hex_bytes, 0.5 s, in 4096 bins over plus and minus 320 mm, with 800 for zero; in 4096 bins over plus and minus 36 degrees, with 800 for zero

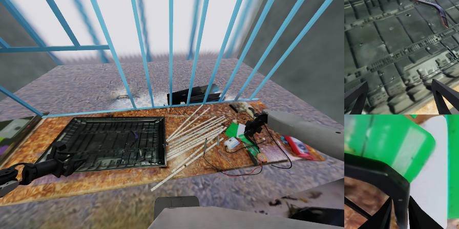R 610 681 411, -1 100 2, -69 -2 73, 22. L -490 529 163, 24 77 60, 93 -1 -37, 88. Base. Head 0 49. Camera 695, 0 75 66, 100 -1 0

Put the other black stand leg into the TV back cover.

7DF9017DD6F57E3803FFF80080080080080080002D800800800800800
